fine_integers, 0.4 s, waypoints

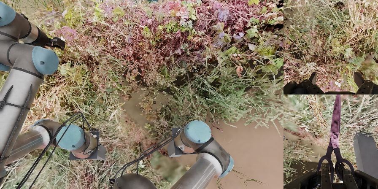R -215 134 495, 88 -8 -47, 9 100 -1, 27. L 378 378 1091, 47 2 -88, -2 100 2, 88. Camera -190 -21 1624, 49 -3 -87, -5 -100 1
-21469,13437,49525,837,20575,-600,2701,37768,37815,109133,-187,26575,280,8753

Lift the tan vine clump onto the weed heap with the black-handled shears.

-18955,10192,52203,-69,17607,-1842,25,37769,37814,109133,-188,26574,280,8759
